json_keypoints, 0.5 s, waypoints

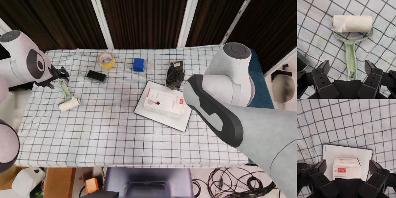R 521 -213 188, -1 0 -100, -98 18 1, 85. L 595 495 112, -1 -1 -100, -54 84 0, 70. Camera 222 -7 857, 39 4 -92, 8 -100 -1
{"right": {"points": [522.1, -212.3, 308.5, 572.8, -221.9, 188.1, 469.5, -203.1, 188.9]}, "left": {"points": [595.9, 496.8, 232.1, 570.4, 533.4, 112.0, 618.9, 457.5, 112.3]}}

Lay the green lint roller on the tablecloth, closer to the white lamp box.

{"right": {"points": [521.8, -212.4, 308.6, 572.2, -222.0, 188.2, 469.3, -203.2, 189.0]}, "left": {"points": [596.5, 504.2, 230.8, 573.2, 542.3, 110.8, 619.4, 465.5, 110.8]}}
